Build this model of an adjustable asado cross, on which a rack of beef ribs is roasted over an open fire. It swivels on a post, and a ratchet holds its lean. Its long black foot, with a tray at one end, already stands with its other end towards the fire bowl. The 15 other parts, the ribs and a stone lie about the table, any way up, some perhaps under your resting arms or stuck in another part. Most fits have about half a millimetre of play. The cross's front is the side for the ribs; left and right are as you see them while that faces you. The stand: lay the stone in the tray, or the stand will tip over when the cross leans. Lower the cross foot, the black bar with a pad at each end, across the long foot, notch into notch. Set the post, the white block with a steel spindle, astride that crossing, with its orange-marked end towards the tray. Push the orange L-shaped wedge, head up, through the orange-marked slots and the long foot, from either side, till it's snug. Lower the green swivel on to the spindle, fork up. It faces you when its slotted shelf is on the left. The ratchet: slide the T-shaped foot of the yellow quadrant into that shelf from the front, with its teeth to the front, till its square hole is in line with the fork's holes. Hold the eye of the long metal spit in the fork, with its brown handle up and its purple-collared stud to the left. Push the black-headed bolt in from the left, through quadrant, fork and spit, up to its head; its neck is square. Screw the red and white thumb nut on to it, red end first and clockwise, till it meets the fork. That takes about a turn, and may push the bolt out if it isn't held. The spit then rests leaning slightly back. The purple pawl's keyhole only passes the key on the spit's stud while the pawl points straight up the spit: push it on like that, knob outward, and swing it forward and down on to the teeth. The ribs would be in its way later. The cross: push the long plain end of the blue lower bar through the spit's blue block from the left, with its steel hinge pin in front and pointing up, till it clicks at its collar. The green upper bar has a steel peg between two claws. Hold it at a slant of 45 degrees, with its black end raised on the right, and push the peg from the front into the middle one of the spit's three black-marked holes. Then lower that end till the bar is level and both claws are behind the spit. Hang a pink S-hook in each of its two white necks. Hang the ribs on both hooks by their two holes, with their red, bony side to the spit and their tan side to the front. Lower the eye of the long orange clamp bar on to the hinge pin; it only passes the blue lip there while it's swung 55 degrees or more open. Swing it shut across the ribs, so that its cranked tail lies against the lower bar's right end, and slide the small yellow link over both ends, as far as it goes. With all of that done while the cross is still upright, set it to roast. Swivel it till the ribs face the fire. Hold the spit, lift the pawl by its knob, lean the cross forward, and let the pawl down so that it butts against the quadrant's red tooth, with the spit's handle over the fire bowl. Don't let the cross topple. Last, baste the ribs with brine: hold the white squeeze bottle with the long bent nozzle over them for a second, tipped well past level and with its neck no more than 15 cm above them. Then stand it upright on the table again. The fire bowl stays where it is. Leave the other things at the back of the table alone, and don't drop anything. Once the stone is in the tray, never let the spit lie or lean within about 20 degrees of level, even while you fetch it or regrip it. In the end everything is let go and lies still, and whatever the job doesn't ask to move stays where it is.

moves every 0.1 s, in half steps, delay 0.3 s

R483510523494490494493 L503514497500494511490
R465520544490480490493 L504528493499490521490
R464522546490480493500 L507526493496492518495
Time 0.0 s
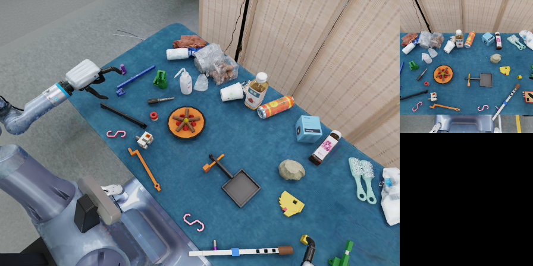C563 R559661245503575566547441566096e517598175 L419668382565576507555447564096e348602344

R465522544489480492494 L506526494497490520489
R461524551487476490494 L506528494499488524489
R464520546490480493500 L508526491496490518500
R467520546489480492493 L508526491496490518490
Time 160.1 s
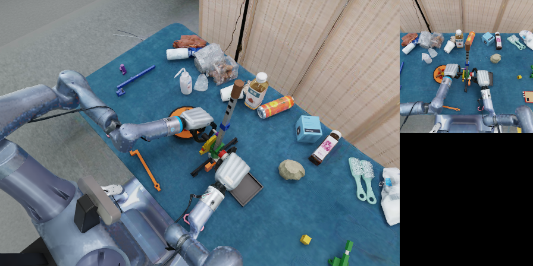C563 R521691323479561576566451557030e512637233 L506692341536586463576496564021e410627348

R500500503479500524490
R500500503475498531490
R500500503472498531490
R500500503472500531490
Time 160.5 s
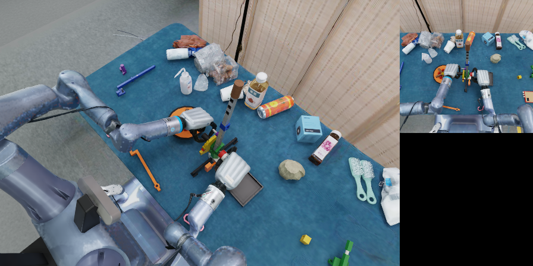C563 R521691323476563573569458559030e515634233 L506692341536586463576496564021e410627348

R500500503472500531490
R501500501472500531490
R500502500472500531490
R500502500474500533490
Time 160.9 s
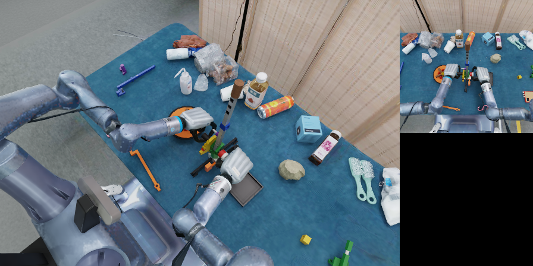C563 R521691323461569561575485565030e523621234 L506692341536586463576496564021e410627348

R500502500474500533490
R500502500472500531490
R500502500472500531490
R500502500474502533490
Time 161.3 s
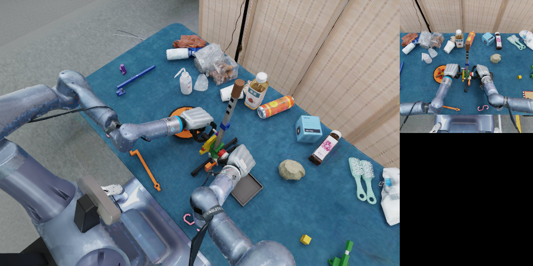C563 R521691324445569547574514565030e527605237 L506692341536586463576496564021e410627348

R497506494473502530490
R499502499485502519490
R503506494486504514490
R499504499487502516490
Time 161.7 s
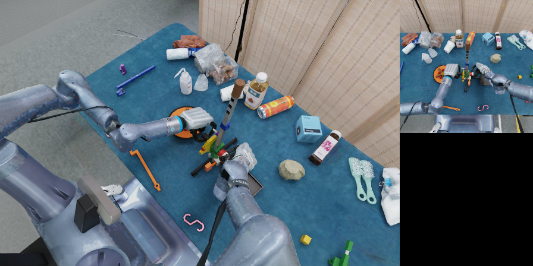C563 R521691324431564534568542561030e524590245 L506692341536586464576496564021e410627348

R499502501482506524490e514546489
R499504499475508534490e518586487
R496504496471510541490e493600516
R496504496481510529490
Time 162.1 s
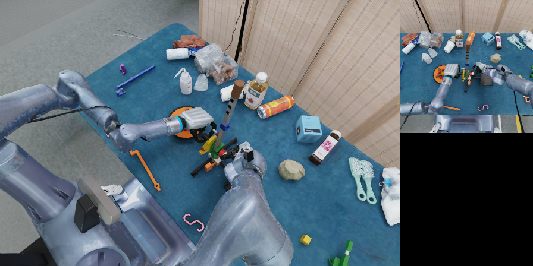C563 R521691324425561526562553558030e519586252 L506692341536586463576496564021e410627348

R496504496492508511490
R497504497
R497504497
R497504497
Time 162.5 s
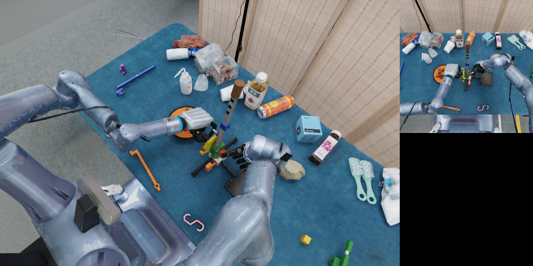C563 R522691324415549521553571547030e519599253 L506692340536586463576496564021e410627348

R497504497
R497504497
R497504497
R497504497
R497504497
R497504497
R497504497
R497504497
R497504497500500500514
R497504497500500500513
R497504497500500500511
R497504497
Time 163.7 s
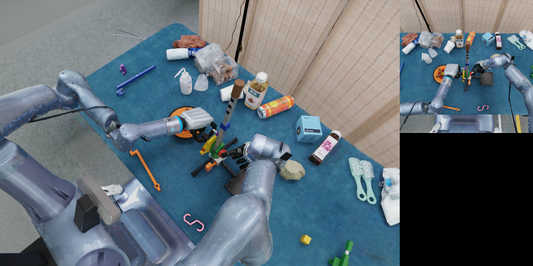C563 R521691324415549521553571546030e519599253 L506692340536586463576496564021e410627348

R499504496
R499502496
R500498497499496499525
R503494497500494497525
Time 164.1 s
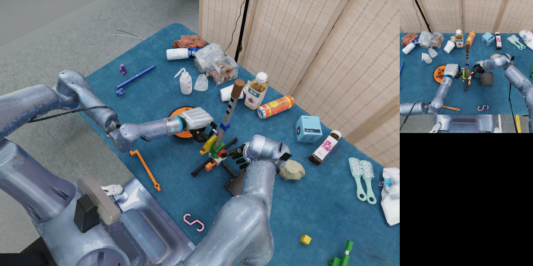C563 R521691324415549522553571546031e519599253 L506692340536586463576496564021e410627348

R504492501511496486514
R501492501524498476505
R504494496528496469500
R517496497522496469500
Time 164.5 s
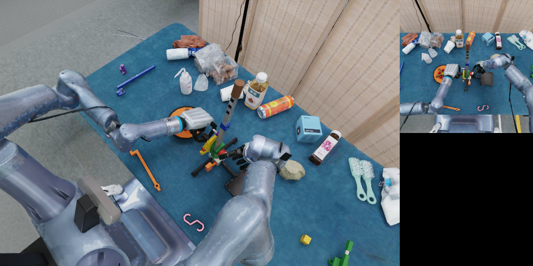C563 R521691324416550521554570548051e519597253 L506692340536586463576496564021e410627348

R497492500518488476500
R489498492515486476500e532522456
R490496499515488479500e542540443
R503492506524496473500e544564432
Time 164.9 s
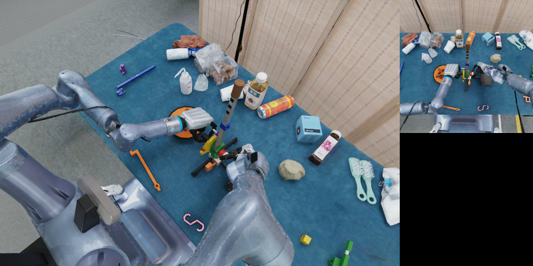C563 R523691324426559532566552554051e520586250 L506692340536586463576496564021e410627348

R507490507529498467500
R503498500529498467500
R501500499528498469500
R500500497527500470500
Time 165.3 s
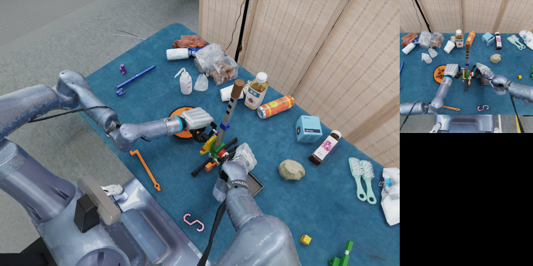C563 R521691323434566537570535563051e525593242 L506692340536586463576496564021e410627348

R499500499527500470500
R499502499528500469500
R496502499528500471500
R497502497528500471500
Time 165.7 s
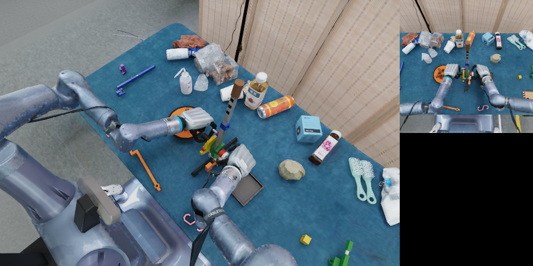C563 R521690323449570550574506567051e527609234 L506692340536586463576496564021e410627348

R499502499527500470500
R497504497527500470500
R500502503520500480475
R503504506511500486475
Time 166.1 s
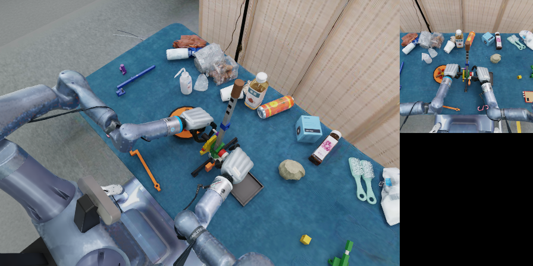C563 R521691323464568563572477566051e522624231 L506692340536586463576496564021e410627348

R503500506506500494460
R500500503501500499472
R500500500500500500476
R500500500500500500476
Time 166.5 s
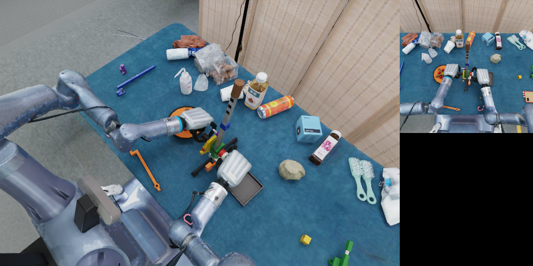C563 R521691324472565571568461562031e517633230 L506692341536586463576496564021e410627348

R500500500500500500476
R501500501489500511490
R500500503480500523490
R501500501475500529490
R501500501473500527490
R501500501475500529490
